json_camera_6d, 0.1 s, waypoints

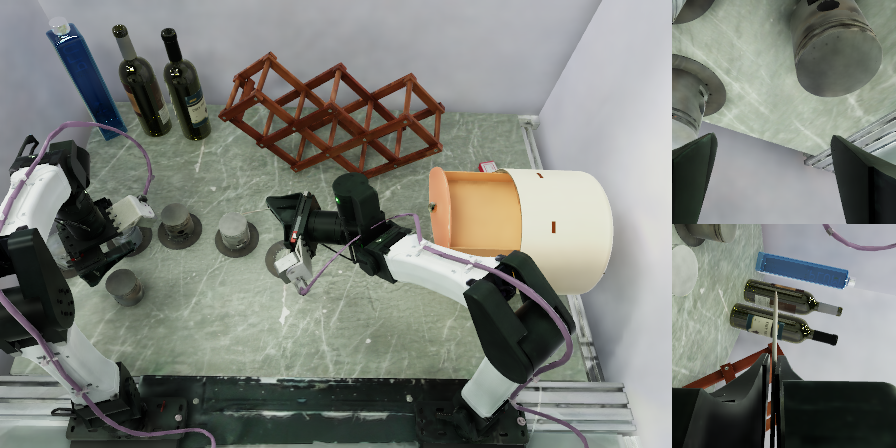R -115 -32 878, -95 -6 31, -24 -50 -83, 2. L -469 73 920, -3 56 83, 58 68 -44, 82. Camera 944, 4 -52 -85
{"right": {"position": [-0.115, -0.032, 0.878], "rotation": [-0.208, 0.861, -0.464, -0.237, -0.505, -0.830], "gripper": 0.002}, "left": {"position": [-0.469, 0.073, 0.920], "rotation": [0.815, -0.463, 0.350, 0.579, 0.684, -0.444], "gripper": 0.082}}

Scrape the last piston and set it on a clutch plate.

{"right": {"position": [-0.115, -0.032, 0.877], "rotation": [-0.211, 0.865, -0.456, -0.247, -0.499, -0.831], "gripper": 0.000}, "left": {"position": [-0.424, 0.086, 0.907], "rotation": [0.993, -0.062, 0.096, 0.103, 0.846, -0.523], "gripper": 0.082}}
